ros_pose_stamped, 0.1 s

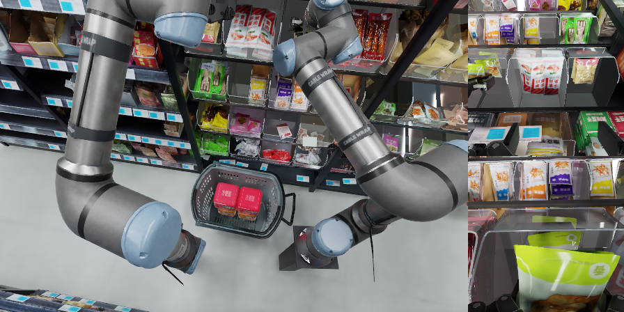R 632 -232 1176, 59 -8 -80, 14 99 0, 77. L 471 32 1407, 69 -10 -72, 14 99 0, 88. Camera -171 -4 1775, 47 2 -88, 3 -100 -1
right_pose: {position: {x: 0.6319, y: -0.2324, z: 1.1764}, orientation: {x: 0.067, y: 0.946, z: -0.020, w: 0.316}}
right_gripper: {position: 0.0768}
left_pose: {position: {x: 0.4706, y: 0.0322, z: 1.4072}, orientation: {x: 0.066, y: 0.924, z: -0.027, w: 0.375}}
left_gripper: {position: 0.0876}

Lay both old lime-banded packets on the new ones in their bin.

right_pose: {position: {x: 0.6542, y: -0.2367, z: 1.1653}, orientation: {x: 0.066, y: 0.939, z: -0.024, w: 0.336}}
right_gripper: {position: 0.0762}
left_pose: {position: {x: 0.4708, y: 0.0321, z: 1.4070}, orientation: {x: 0.066, y: 0.925, z: -0.027, w: 0.374}}
